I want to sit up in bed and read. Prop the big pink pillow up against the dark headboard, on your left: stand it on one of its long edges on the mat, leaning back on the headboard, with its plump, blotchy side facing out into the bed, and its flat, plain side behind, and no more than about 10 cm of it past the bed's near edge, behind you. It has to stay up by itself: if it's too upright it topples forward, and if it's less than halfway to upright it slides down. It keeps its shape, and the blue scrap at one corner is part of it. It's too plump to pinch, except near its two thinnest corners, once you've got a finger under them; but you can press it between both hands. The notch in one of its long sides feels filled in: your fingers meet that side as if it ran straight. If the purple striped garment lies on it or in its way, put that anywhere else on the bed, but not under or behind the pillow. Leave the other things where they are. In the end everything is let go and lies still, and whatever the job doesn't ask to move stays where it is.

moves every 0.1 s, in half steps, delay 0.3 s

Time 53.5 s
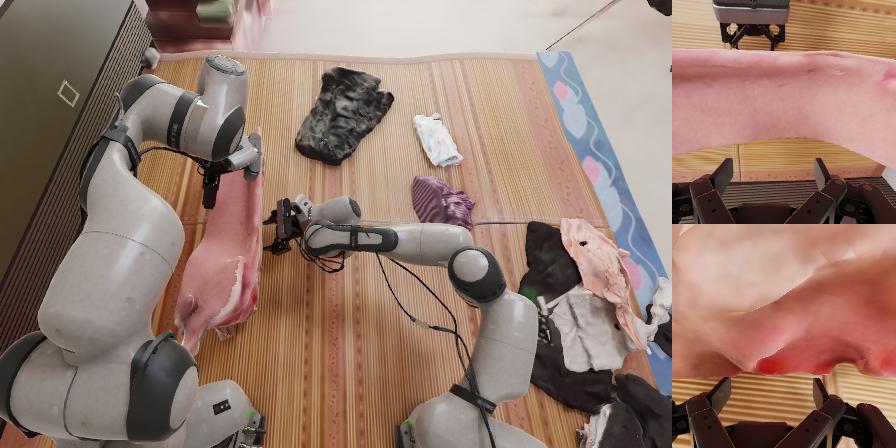C564 R440766366415553496491493599089e583688307 L424684357467593483510486402089e433613251

R436504476 L430520468
R432506475501500504500 L424520465496500499500
R436506476501500504500 L428520467
R439508479 L431512472500502498500
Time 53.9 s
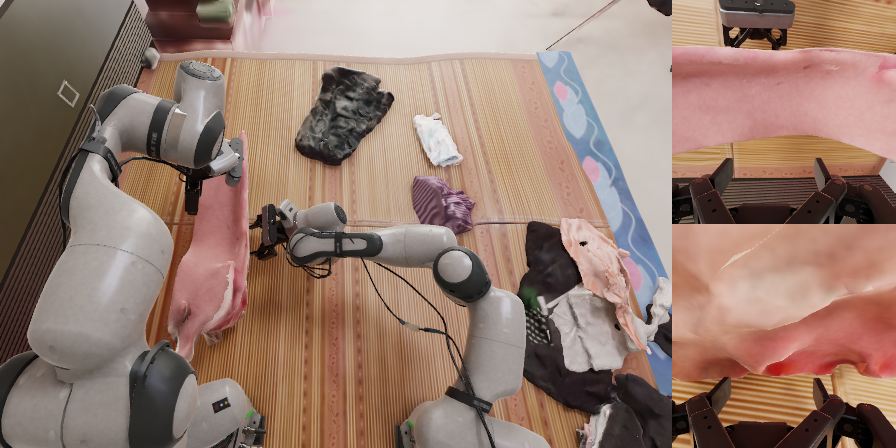C564 R428765361414551497489488599089e575689308 L414685352467593482512485402089e434613246

R449502483501500504500 L447504481
R454500484 L454498484
R462500488501502504500e466500498 L458498485
R466500489e470500497 L460498488502504499500
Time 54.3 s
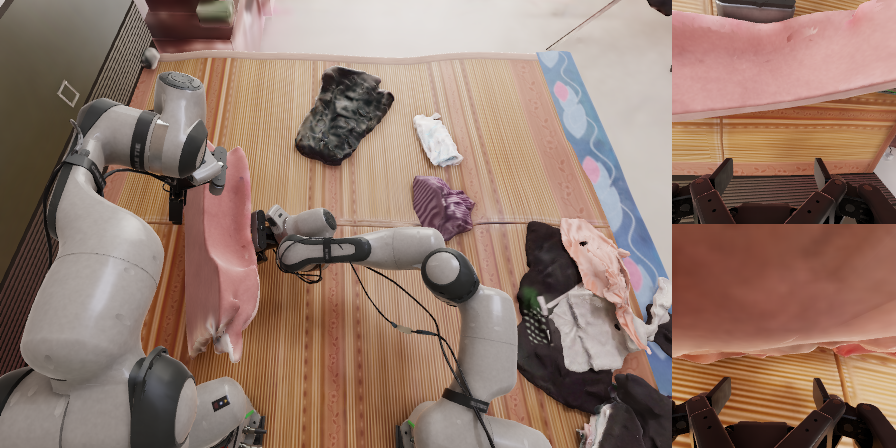C564 R422766358414551497488486598089e570690308 L407688348468592479514483402089e434612243

R468500488 L461500490
R468494488 L463500493
R469488490501502502500 L465500493
R471486493 L467500494
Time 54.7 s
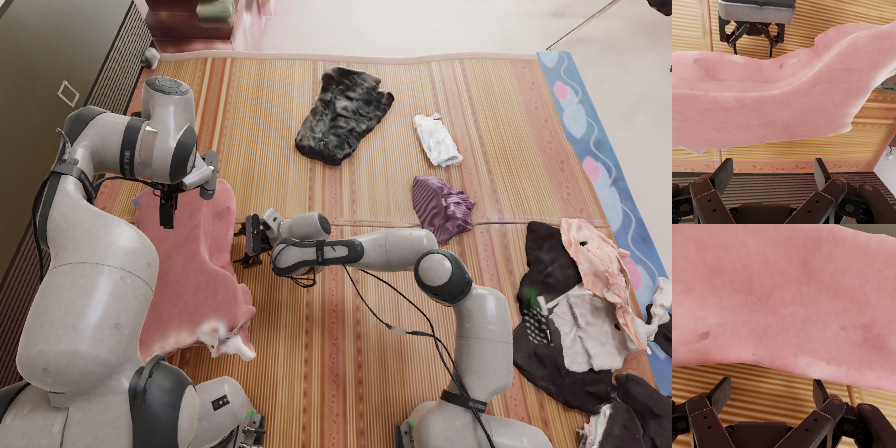C564 R418767356414550497488485598089e566691308 L403687345468592480515484402089e435612241

R474488489 L467500494
R481494493 L472500497
R488500497 L475500500
R494500499 L481498503
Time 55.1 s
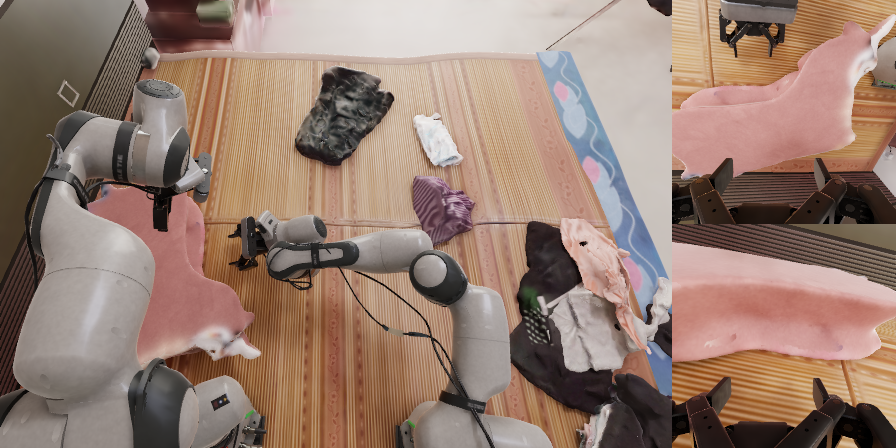C564 R415766354413550498488483598089e564691307 L400687344468593480515484402089e435612239

R494500499 L483498504
R494500499 L485498502
R494500499 L491500502
R492500498 L496500501
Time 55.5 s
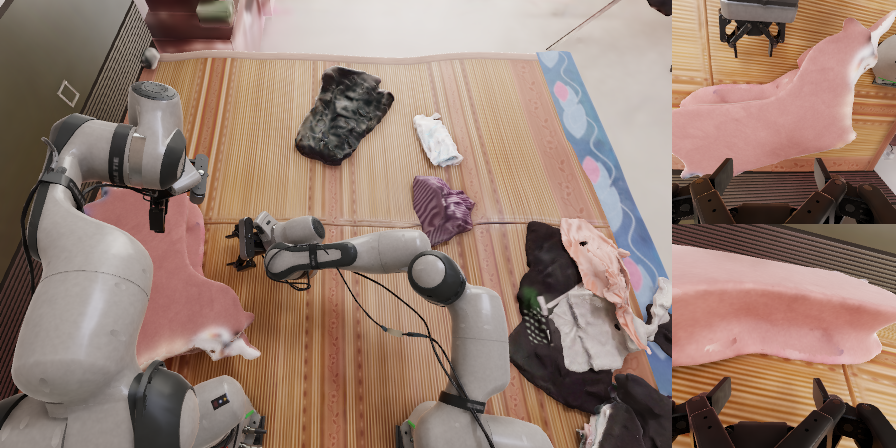C564 R414766354413550498488482598089e563691307 L398687343468593480514484402089e435612238

R492500498
R494500499
hold
hold
